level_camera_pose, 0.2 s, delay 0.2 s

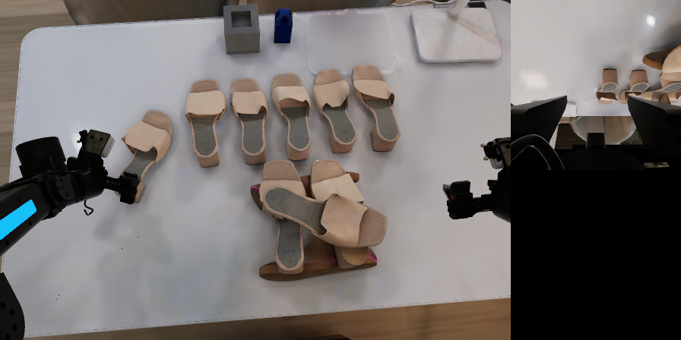R 379 597 173, -6 85 53, -99 -1 -10, 76. L -288 712 232, 24 86 45, -95 12 29, 82. Camera 804, 0 95 32, 100 0 0
R595649293494585553401499490076 L428678308524586545405512529082

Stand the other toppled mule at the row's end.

L430688314522593529406512533082
